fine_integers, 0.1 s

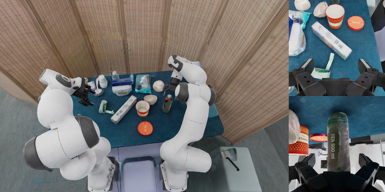R 492 -251 133, -82 35 -45, -40 -92 0, 85. L 385 293 293, 5 -57 -82, -100 -9 0, 85. Camera -160 -35 1172, 54 -1 -84, -1 -100 1
49196,-25098,13278,-24555,5139,15163,8486,38456,29337,29284,19609,-17939,6198,8497

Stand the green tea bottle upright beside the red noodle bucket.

49663,-25349,13311,-24588,5186,15162,8492,38477,29341,29293,19598,-17957,6188,8500
